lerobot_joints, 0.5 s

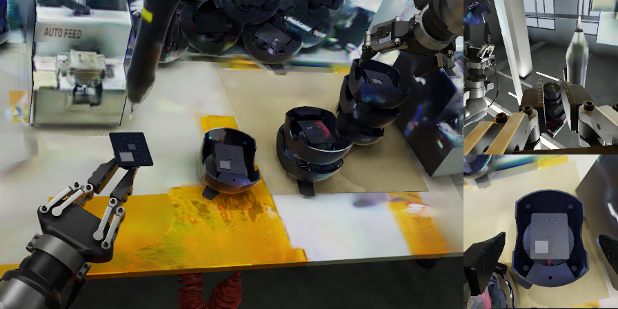R joints 35 39 -77 74 141 -40 47, 676 -372 129, 39 -9 -91, -23 -97 0, 88. L joints 60 -56 7 -93 150 29 -8, 513 36 112, 74 -62 26, 64 77 0, 15. Camera -5 216 737, 61 -35 -71, -23 -94 27
{"right_j1.pos": 35.4, "right_j2.pos": 38.7, "right_j3.pos": -77.2, "right_j4.pos": 73.7, "right_j5.pos": 140.7, "right_j6.pos": -40.2, "right_j7.pos": 47.1, "right_grip.pos": 87, "left_j1.pos": 60.4, "left_j2.pos": -56.4, "left_j3.pos": 6.6, "left_j4.pos": -93.0, "left_j5.pos": 150.1, "left_j6.pos": 29.1, "left_j7.pos": -7.5, "left_grip.pos": 15}

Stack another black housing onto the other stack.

{"right_j1.pos": 35.0, "right_j2.pos": 38.3, "right_j3.pos": -81.6, "right_j4.pos": 75.7, "right_j5.pos": 139.7, "right_j6.pos": -35.8, "right_j7.pos": 43.5, "right_grip.pos": 63, "left_j1.pos": 60.4, "left_j2.pos": -56.4, "left_j3.pos": 6.6, "left_j4.pos": -93.0, "left_j5.pos": 150.1, "left_j6.pos": 29.1, "left_j7.pos": -7.5, "left_grip.pos": 0}
